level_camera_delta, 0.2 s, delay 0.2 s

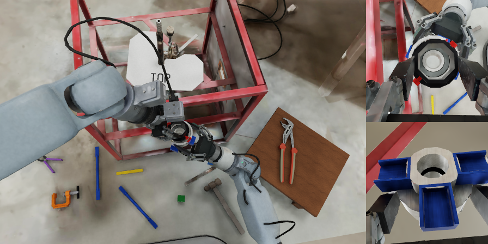R 25 718 216, -78 -57 28, -33 -1 -94, 76. L 17 665 215, 50 86 4, 9 0 -100, 48. Camera 1297, 4 94 33, 100 -5 0

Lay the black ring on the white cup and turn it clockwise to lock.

R500500500500500500458 L505513501500500500456
